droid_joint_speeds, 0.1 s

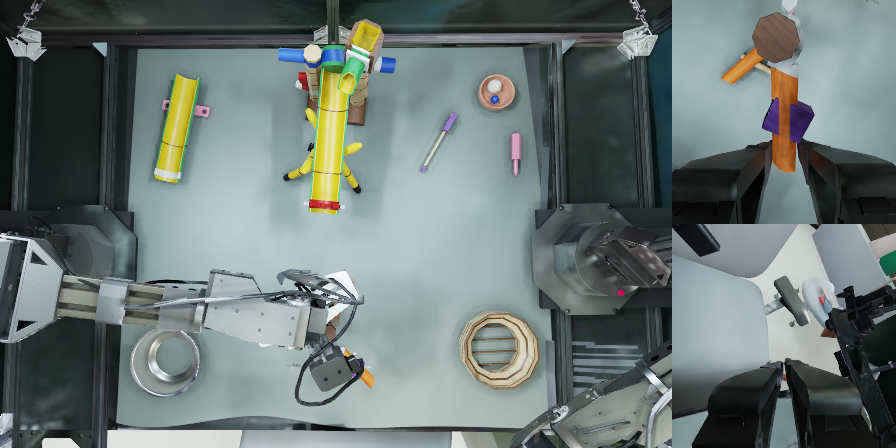R joints 42 -12 32 12 8 -60, -323 -130 239, -63 60 -49, 23 74 63, 0. L joints -9 17 -5 1 79 53, -53 44 137, 3 1 -100, -46 89 0, 15. Camera 3 -2 854, 7 0 -100, 0 -100 0

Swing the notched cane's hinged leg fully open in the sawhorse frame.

[-0.01, 0.14, -0.26, -0.49, 0.51, -0.05, 1.00, 0.00, 0.00, 0.00, 0.00, 0.00, 0.00, 1.00]
